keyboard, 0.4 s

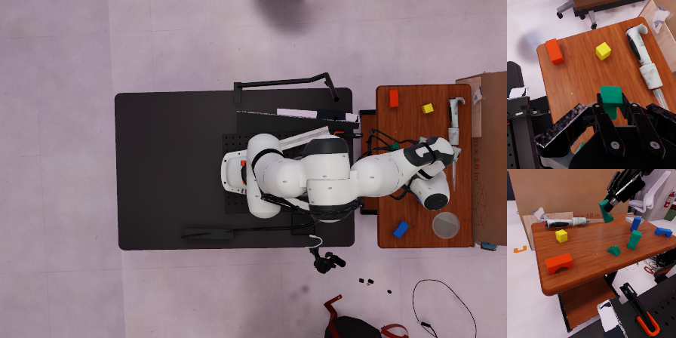R 538 1893 28, 14 85 51, 96 1 -28, 30. Camera 2018, -3 100 -3, 100 3 0

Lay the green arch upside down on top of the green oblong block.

> a14 r8 s17 k13 e7 j6 x30
